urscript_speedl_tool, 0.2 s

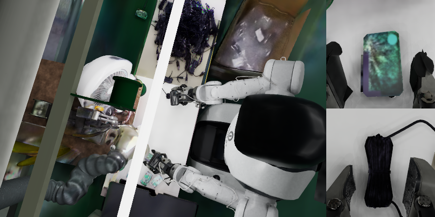R 49 1422 248, -71 70 8, -6 -17 98, 50. L -77 1419 -68, -79 48 38, 51 19 84, 60. Camera 1448, -1 99 13, 100 1 0

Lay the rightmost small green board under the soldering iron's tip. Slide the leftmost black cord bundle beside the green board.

speedl(in_tool([-0.016, -0.006, 0.030, 0.00, 0.00, 0.00]), a=5) # right
rq_move(157) # right
speedl(in_tool([-0.014, 0.006, 0.034, 0.00, 0.00, 0.00]), a=5) # left
rq_move(131) # left
